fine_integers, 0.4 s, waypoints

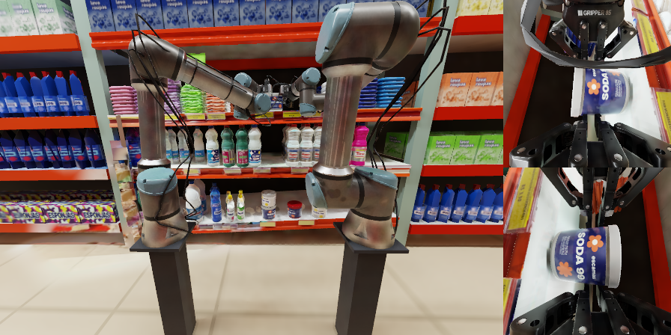R 607 -146 395, 94 25 -22, 21 4 98, 16. L 591 -29 397, 91 -37 -18, -20 -3 -98, 15. Camera -559 14 277, 97 4 -25, 4 -100 -2
60722,-14565,39512,12267,15689,12731,1562,59141,-2900,39678,-12057,16043,-14454,1505

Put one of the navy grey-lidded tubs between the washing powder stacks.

60528,-14187,38927,12208,15748,12814,1508,58972,-3100,38993,-12005,16111,-14500,1547
